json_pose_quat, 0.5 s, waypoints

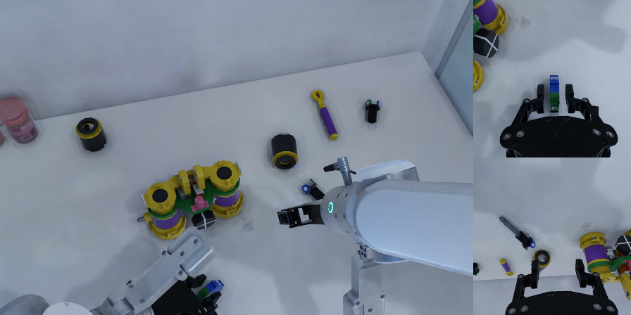R 492 -168 111, 46 9 -88, -9 99 5, 48. L 426 -3 54, 34 -61 -71, -87 -50 1, 26. Camera 205 -3 744, 53 -12 -84, -21 -98 0
{"right": {"position": [0.492, -0.168, 0.111], "rotation": [0.241, -0.037, 0.969, 0.036], "gripper": 0.048}, "left": {"position": [0.426, -0.003, 0.054], "rotation": [0.195, 0.801, -0.462, 0.327], "gripper": 0.026}}

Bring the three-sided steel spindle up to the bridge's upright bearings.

{"right": {"position": [0.498, -0.178, 0.106], "rotation": [0.218, 0.116, 0.967, 0.064], "gripper": 0.042}, "left": {"position": [0.438, 0.029, 0.121], "rotation": [0.207, 0.723, -0.543, 0.374], "gripper": 0.027}}
